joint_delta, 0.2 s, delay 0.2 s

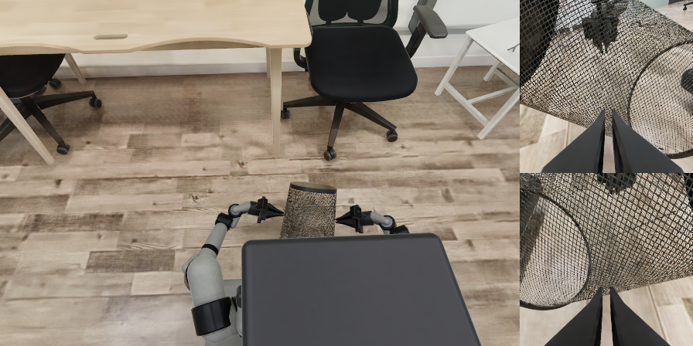R joints -4 66 -18 -81 34 -38 -73, 396 -292 217, 16 88 -45, 98 -10 15, 7. L joints -13 14 -24 -67 8 -31 -79, 438 -60 219, -19 -97 -15, -96 21 -20, 7. Camera -141 46 1394, 56 -2 -83, -4 -100 -1

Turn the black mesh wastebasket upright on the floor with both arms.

R443455442475612717396501 L506567487454675698430500
